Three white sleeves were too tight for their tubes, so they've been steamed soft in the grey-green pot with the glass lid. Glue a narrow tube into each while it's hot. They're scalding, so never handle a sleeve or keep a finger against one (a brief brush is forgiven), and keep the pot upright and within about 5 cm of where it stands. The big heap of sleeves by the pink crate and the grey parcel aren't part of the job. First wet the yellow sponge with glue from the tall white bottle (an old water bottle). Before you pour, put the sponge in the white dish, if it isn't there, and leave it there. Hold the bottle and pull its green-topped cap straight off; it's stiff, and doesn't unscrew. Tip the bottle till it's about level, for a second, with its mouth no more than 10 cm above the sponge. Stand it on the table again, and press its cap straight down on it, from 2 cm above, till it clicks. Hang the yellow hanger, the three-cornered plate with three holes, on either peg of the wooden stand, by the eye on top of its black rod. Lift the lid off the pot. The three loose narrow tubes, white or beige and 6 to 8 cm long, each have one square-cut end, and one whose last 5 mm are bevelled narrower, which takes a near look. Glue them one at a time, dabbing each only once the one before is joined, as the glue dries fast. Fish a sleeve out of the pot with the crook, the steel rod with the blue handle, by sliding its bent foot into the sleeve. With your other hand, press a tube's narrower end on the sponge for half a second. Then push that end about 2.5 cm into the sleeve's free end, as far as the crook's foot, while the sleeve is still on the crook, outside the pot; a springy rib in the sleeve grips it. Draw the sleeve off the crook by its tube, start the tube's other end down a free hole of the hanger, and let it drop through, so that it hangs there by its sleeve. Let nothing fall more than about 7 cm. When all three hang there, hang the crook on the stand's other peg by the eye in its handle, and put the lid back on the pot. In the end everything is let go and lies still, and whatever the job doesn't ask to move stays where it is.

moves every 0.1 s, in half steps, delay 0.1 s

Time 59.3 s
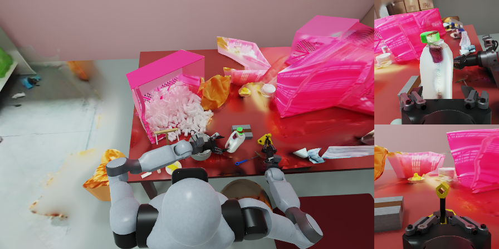C555 R642798430514517598599499486011e627741276 L561772400589536529524517404076e415736342

R474442471506486499490 L459462453512524500486
R471448463506486497490 L458464455512524500490
R466452458506484497490e517458459 L457468461510522501490
R459452453508480499490e515458458 L457466463508522501492e461482481
R463454450508480499490 L455468464508520501494e463486479
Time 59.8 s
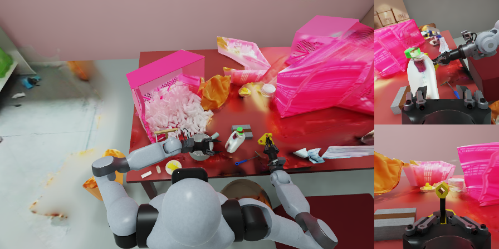C555 R635786421500512599600498500011e632730268 L550764389593535512503526403056e403728339

R475468467506486497490 L471474480506512499500
R473468467506486497490 L469476478506514499495
R466460456506482499490 L458470473508520497495
R463454450506480499490 L447468477508520497500
R473468467506486497490e496486468 L464478487506512499500
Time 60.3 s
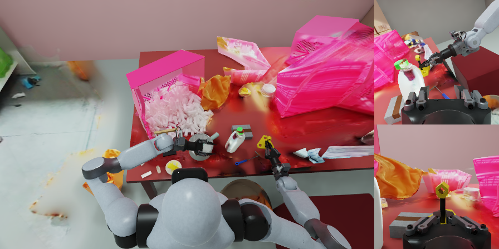C555 R628777411485508599599496515011e634720260 L539757381594533499488531406050e396724335

R471470467506486497490e489498465 L460476489506514499493
R462462459506482499490 L451470478506520497493
R458454453508478497490 L438468488505520495495e479492481
R474470471506486499490 L461480495504512497500e490502487
R472476473504486497490e484510470 L461482495502512498494
